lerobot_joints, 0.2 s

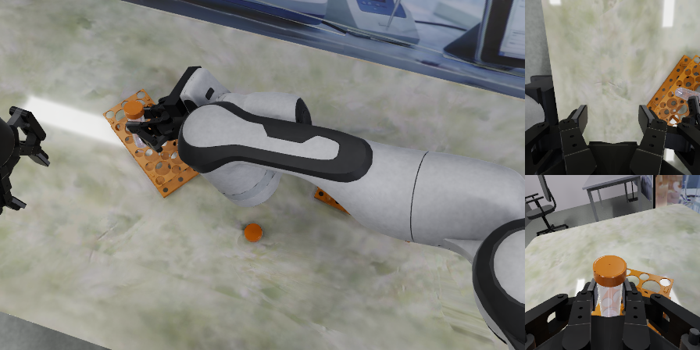R joints 155 -75 -112 -117 4 176 -124, 491 288 127, -4 90 -43, 98 -6 -20, 27. L joints 25 -43 -4 -161 -3 119 -110, 292 333 275, 1 1 -100, 100 -2 1, 58. Camera 172 -50 872, 36 12 -93, 31 -95 0
{"right_j1.pos": 154.9, "right_j2.pos": -74.9, "right_j3.pos": -111.6, "right_j4.pos": -116.9, "right_j5.pos": 3.8, "right_j6.pos": 175.6, "right_j7.pos": -123.7, "right_grip.pos": 32, "left_j1.pos": 24.8, "left_j2.pos": -42.7, "left_j3.pos": -3.7, "left_j4.pos": -161.1, "left_j5.pos": -2.8, "left_j6.pos": 118.8, "left_j7.pos": -110.5, "left_grip.pos": 68}

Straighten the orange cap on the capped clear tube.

{"right_j1.pos": 154.5, "right_j2.pos": -76.1, "right_j3.pos": -112.2, "right_j4.pos": -119.1, "right_j5.pos": 0.5, "right_j6.pos": 179.4, "right_j7.pos": -128.2, "right_grip.pos": 1, "left_j1.pos": 24.8, "left_j2.pos": -42.7, "left_j3.pos": -3.7, "left_j4.pos": -161.1, "left_j5.pos": -2.8, "left_j6.pos": 118.8, "left_j7.pos": -110.5, "left_grip.pos": 68}
